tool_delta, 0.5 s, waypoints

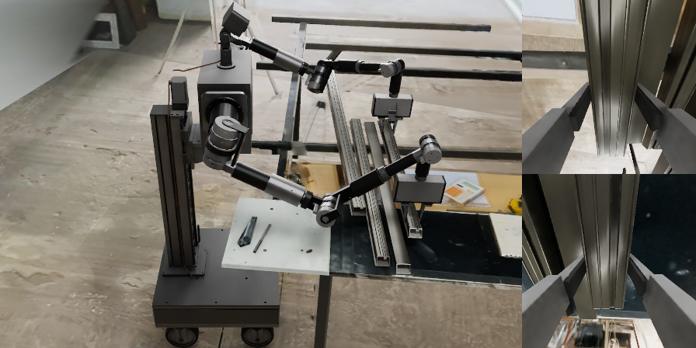R 501 1176 1458, -1 100 0, 100 1 -4, 40. L 526 1175 2030, -1 100 0, -100 -1 4, 40. Base. Camera 1241, 0 56 83, 100 0 0

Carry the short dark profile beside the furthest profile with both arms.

R500500500500500500460 L501500500500500500460 B521495503
